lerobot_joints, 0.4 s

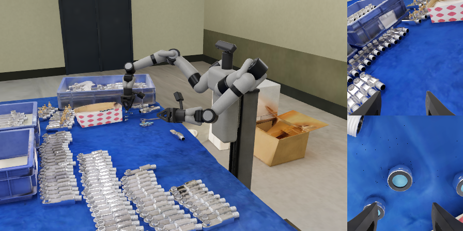R joints 40 143 36 -80 5 -61 -43, 450 -419 47, 1 -1 -100, 55 84 0, 45. L joints -2 127 -16 -140 63 -44 -5, 429 196 204, 68 -72 -15, -71 -60 -36, 37. Camera 910 1703 780, -32 -88 -34, -94 34 0
{"right_j1.pos": 40.2, "right_j2.pos": 143.0, "right_j3.pos": 36.5, "right_j4.pos": -80.2, "right_j5.pos": 4.6, "right_j6.pos": -61.3, "right_j7.pos": -43.1, "right_grip.pos": 50, "left_j1.pos": -1.6, "left_j2.pos": 126.9, "left_j3.pos": -16.1, "left_j4.pos": -140.1, "left_j5.pos": 62.9, "left_j6.pos": -44.5, "left_j7.pos": -5.4, "left_grip.pos": 41}

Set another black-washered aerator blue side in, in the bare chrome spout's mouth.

{"right_j1.pos": 39.2, "right_j2.pos": 138.8, "right_j3.pos": 36.6, "right_j4.pos": -85.9, "right_j5.pos": 1.1, "right_j6.pos": -57.8, "right_j7.pos": -43.4, "right_grip.pos": 51, "left_j1.pos": -1.6, "left_j2.pos": 126.9, "left_j3.pos": -16.1, "left_j4.pos": -140.1, "left_j5.pos": 62.9, "left_j6.pos": -44.5, "left_j7.pos": -5.4, "left_grip.pos": 41}
